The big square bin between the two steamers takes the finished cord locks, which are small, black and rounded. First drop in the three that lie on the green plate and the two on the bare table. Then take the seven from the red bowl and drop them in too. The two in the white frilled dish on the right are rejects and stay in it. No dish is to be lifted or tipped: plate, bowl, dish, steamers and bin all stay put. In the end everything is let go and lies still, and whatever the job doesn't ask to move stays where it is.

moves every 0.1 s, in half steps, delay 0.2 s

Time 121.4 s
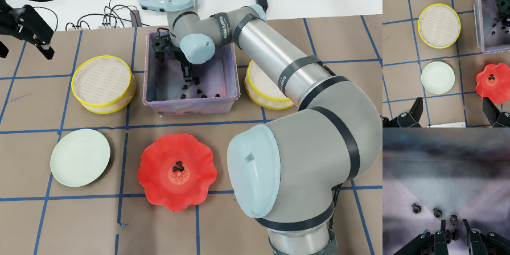C565 R490686385500600500492500600032 L419593331500600500600500491089

R496368398500520500500
R494366380500522500500
R496398404500516500500
R494402397500516500500
R495404389500518500500
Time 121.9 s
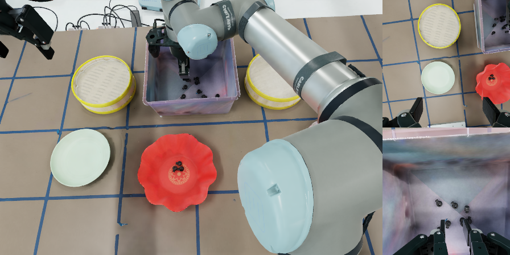C565 R489668371500600500502500600032 L419593331500600500600500491089

R496396376500520500500
R494390363500522500500
R494388357500522500500
R496414387500516500500
R496428402500516500500
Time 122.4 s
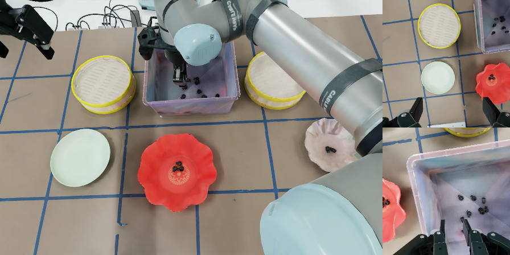C565 R488655355500600500511500599032 L419593331500600500600500491089

R497438413500516500500
R496450430500514500500
R498460444500510500500
R497474463500506500500
R498484476
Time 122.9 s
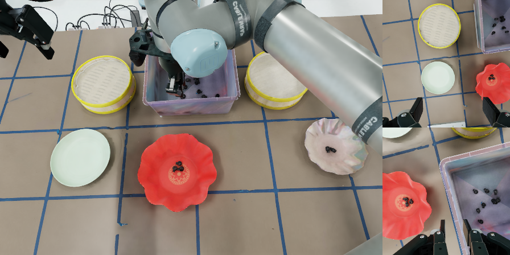C565 R488644341500600500519500598032 L419593331500600500600500491089

R499490487
R499494491
R500496494
R500496496
R501498496
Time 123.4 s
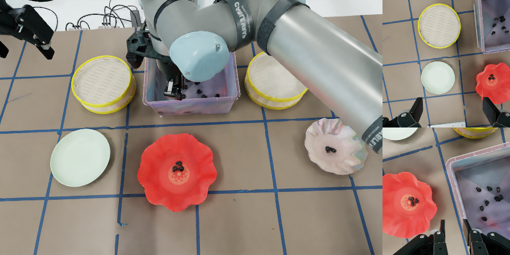C565 R488643339500600500520500598032 L419593331500600500600500491089

R501498498
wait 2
R497514492500504500500
R489552472500514500500
R480604441500528500500
R474658400500542500500
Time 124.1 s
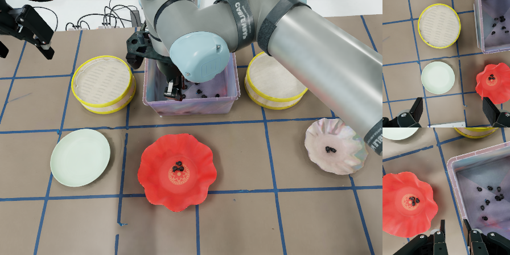C565 R487644338500600500521500598032 L419593331500600500600500491089

R477700359500554500500
R484666378500546500500
R493674356500550500500
R505668346502550501500
R513660342502548501500
